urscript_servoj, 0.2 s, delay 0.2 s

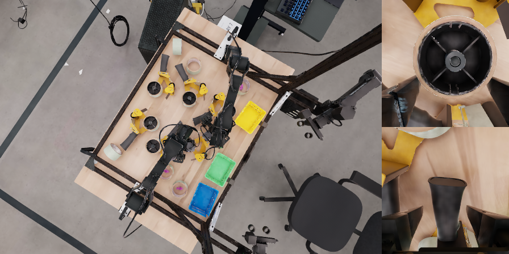R joints 18 126 96 -53 5 37, -128 -31 36, 5 16 -99, -95 31 0, 71. L joints 0 106 69 -47 9 67, -31 111 48, -15 -10 -98, -38 92 -4, 77. Camera -53 80 1090, 4 -7 -100, -86 -51 0
servoj([0.3194, 2.1955, 1.6743, -0.9169, 0.0808, 0.6405]) # right
rq_move(29) # right
servoj([-0.0044, 1.8418, 1.2106, -0.8287, 0.1535, 1.1608]) # left
rq_move(9) # left

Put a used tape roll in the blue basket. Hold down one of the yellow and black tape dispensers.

servoj([0.3193, 2.1962, 1.6752, -0.9171, 0.0808, 0.6405]) # right
rq_move(157) # right
servoj([-0.0175, 1.8508, 1.2204, -0.8290, 0.1433, 1.1432]) # left
rq_move(132) # left
